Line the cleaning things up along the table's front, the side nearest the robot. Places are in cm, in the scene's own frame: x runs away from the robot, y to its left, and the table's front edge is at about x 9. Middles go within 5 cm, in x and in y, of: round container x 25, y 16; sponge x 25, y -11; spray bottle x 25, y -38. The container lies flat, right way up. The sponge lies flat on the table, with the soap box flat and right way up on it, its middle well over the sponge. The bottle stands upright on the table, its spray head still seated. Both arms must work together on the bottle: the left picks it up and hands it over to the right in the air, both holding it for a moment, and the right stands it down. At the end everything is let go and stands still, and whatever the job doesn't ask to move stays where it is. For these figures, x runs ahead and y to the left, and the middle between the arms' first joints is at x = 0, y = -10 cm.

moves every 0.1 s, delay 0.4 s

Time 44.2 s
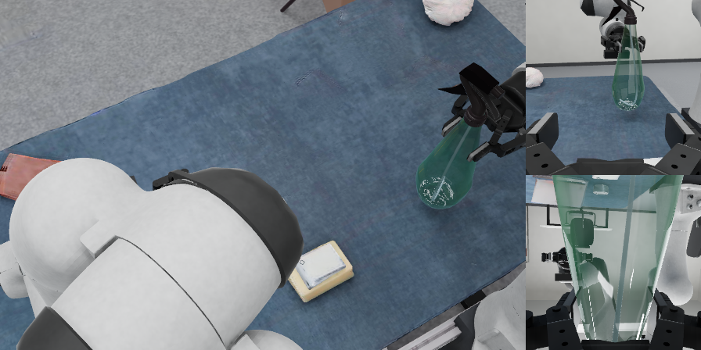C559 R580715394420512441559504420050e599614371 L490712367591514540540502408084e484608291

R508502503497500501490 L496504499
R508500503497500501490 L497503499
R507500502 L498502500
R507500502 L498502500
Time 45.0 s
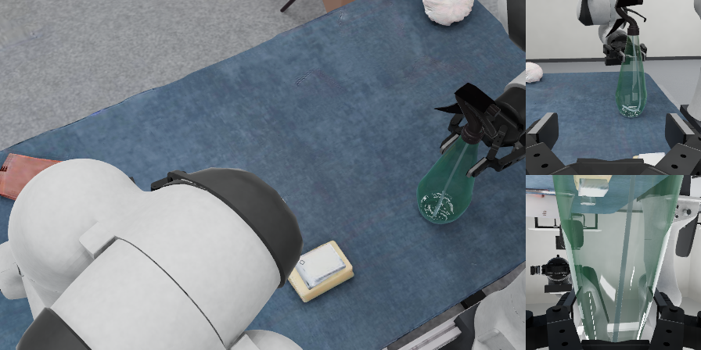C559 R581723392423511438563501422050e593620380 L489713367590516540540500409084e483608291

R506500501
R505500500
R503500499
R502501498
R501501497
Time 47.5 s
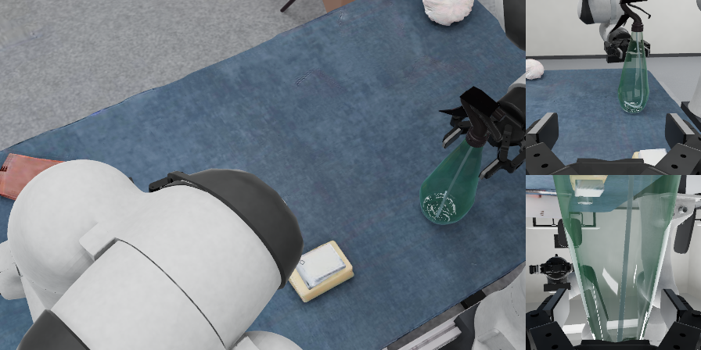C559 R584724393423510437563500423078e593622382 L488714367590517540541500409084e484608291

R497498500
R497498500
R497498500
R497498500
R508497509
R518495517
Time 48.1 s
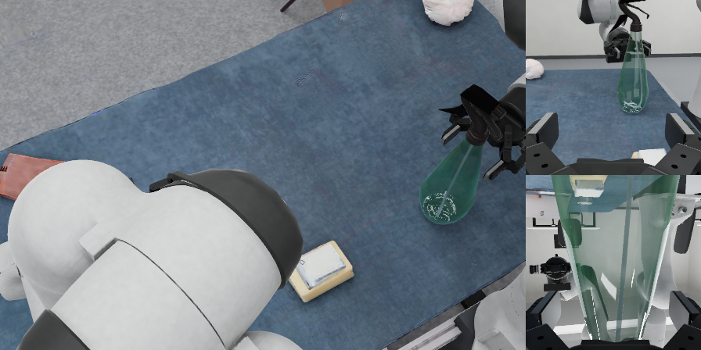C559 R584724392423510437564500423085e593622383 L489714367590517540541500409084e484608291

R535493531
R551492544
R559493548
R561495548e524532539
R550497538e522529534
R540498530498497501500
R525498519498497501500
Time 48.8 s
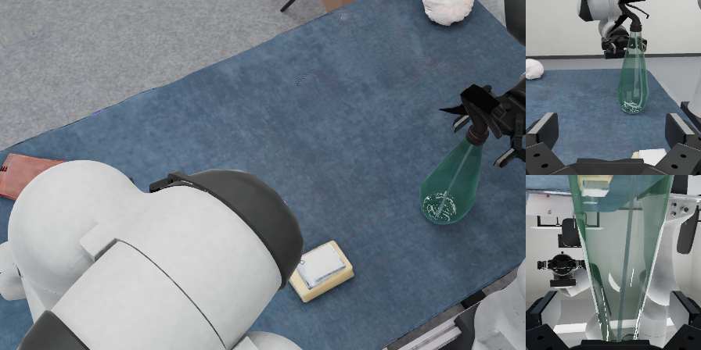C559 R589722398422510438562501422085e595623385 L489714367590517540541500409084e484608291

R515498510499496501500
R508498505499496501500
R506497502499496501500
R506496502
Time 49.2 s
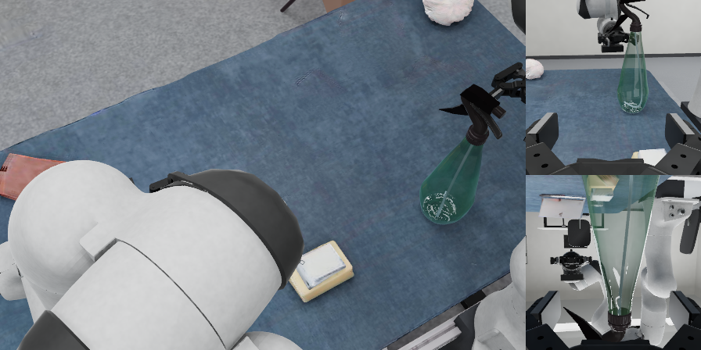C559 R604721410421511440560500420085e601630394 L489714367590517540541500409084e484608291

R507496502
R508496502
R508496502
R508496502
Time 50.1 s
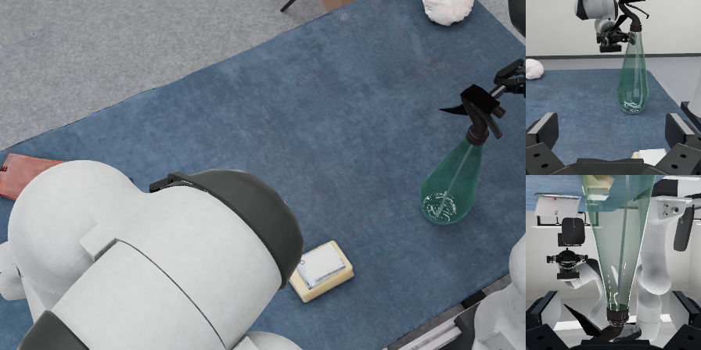C559 R606721412423510437563500422085e602633396 L489714367590517540541500409084e484608291

hold
hold
hold
hold
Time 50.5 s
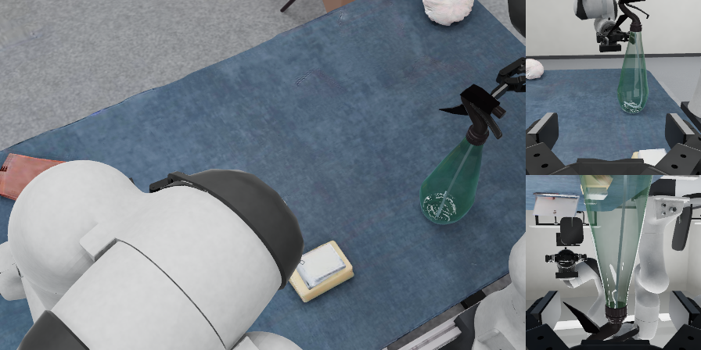C559 R607720412423509437563500423085e602633397 L489714367590517540541500409084e484608291

hold
hold
hold
hold
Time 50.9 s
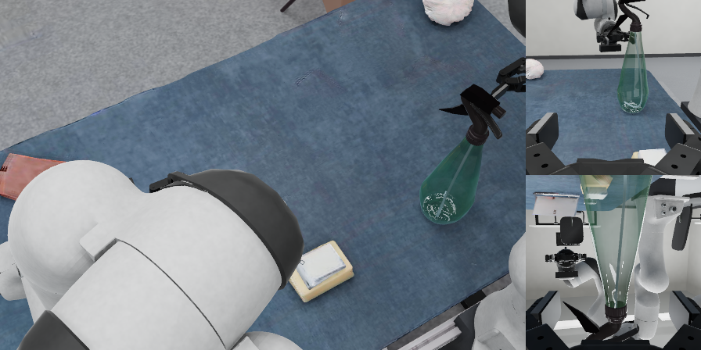C559 R607720412423509437563500423085e602633397 L489714367590517540541500409084e484608291

hold
hold
hold
hold
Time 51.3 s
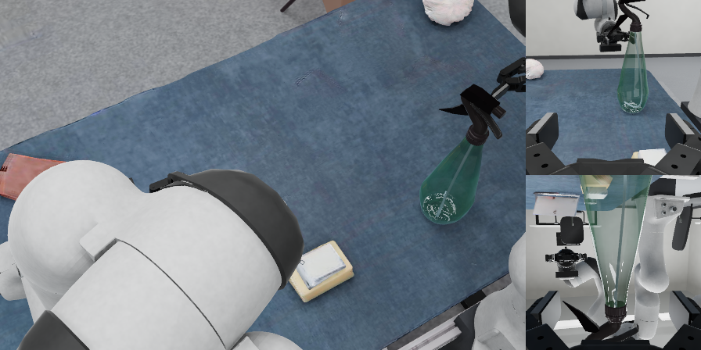C559 R607720412423509437563500422085e602633397 L489714367590517540541500409084e484608291

done
